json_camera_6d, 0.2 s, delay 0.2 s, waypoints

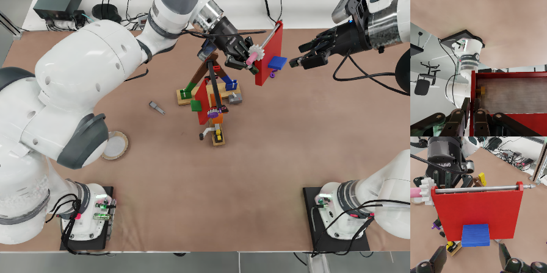R 269 -235 592, -57 0 82, 55 -74 39, 69. L 157 -211 630, 73 66 20, 56 -73 38, 6. Camera 934, -1 -35 -94
{"right": {"position": [0.269, -0.235, 0.592], "rotation": [-0.602, -0.675, -0.426, 0.554, -0.738, 0.385], "gripper": 0.069}, "left": {"position": [0.157, -0.211, 0.630], "rotation": [-0.396, 0.169, 0.902, 0.561, -0.734, 0.384], "gripper": 0.006}}

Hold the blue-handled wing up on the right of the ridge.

{"right": {"position": [0.251, -0.234, 0.620], "rotation": [-0.604, -0.672, -0.429, 0.551, -0.741, 0.385], "gripper": 0.069}, "left": {"position": [0.157, -0.211, 0.630], "rotation": [-0.397, 0.174, 0.901, 0.558, -0.734, 0.387], "gripper": 0.000}}
